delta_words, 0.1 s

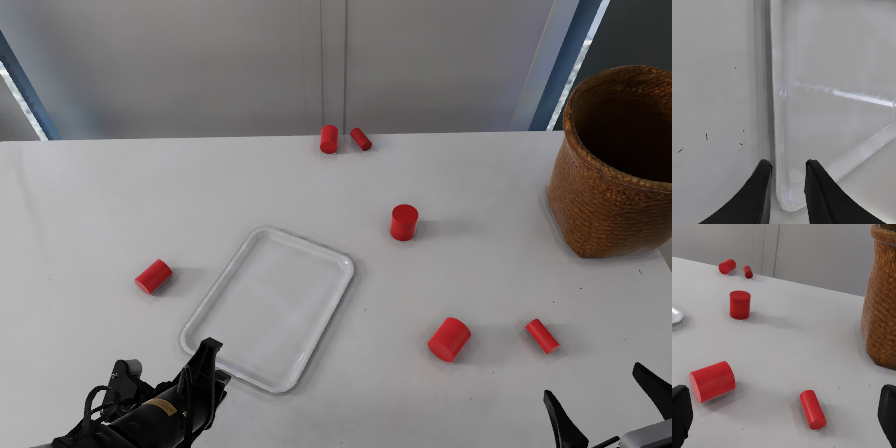R 286 550 199, -21 27 94, 96 -13 25, 100. L -157 671 254, 27 74 62, 35 -67 65, 21. Camera 730, 0 79 62, 100 0 0

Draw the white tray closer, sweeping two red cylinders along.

L right 8 down 5 away 4 tipnear 1 ccw 1 tipright 3 close 1
